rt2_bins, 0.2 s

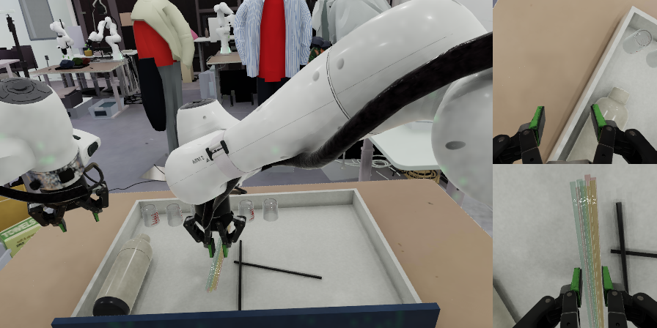R 475 53 56, 1 -1 -100, -9 -100 1, 22. L 469 341 158, 37 20 -91, 49 -87 0, 54. Camera -97 -48 556, 89 4 -45, 1 -100 -7

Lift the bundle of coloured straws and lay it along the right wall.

0 128 123 131 128 128 128 255 128 128 128 128 128 128 84
